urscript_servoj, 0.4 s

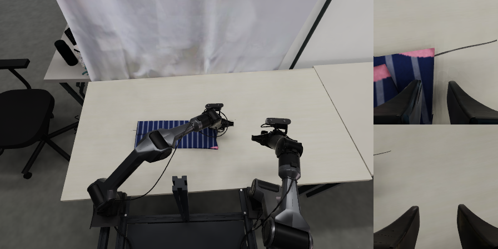R joints -18 45 -30 7 44 -12, 205 -359 171, 59 -12 -80, -19 -98 1, 37. L joints -56 151 -129 11 50 -52, 355 -180 30, 35 -26 -90, -22 -96 19, 28. Camera -175 -18 939, 51 0 -86, -4 -100 -2
servoj([-0.3164, 0.7782, -0.5292, 0.1185, 0.7669, -0.2052]) # right
rq_move(159) # right
servoj([-0.9795, 2.6368, -2.2479, 0.1860, 0.8752, -0.8998]) # left
rq_move(184) # left

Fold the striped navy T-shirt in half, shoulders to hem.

servoj([-0.9714, 2.6469, -2.2156, 0.1753, 0.8328, -0.8924]) # left
rq_move(230) # left
